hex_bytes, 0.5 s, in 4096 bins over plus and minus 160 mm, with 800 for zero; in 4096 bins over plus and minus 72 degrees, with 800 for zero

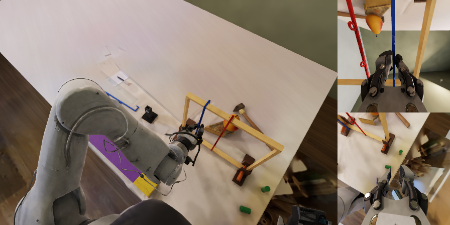R 359 657 -3, 14 71 69, 98 0 -20, 22. L 121 677 326, 56 37 74, -80 0 60, 7. Camera 868, 0 86 50, 100 0 0

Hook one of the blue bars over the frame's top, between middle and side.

800800800800800800D0481D7F48667F58097FBFFF
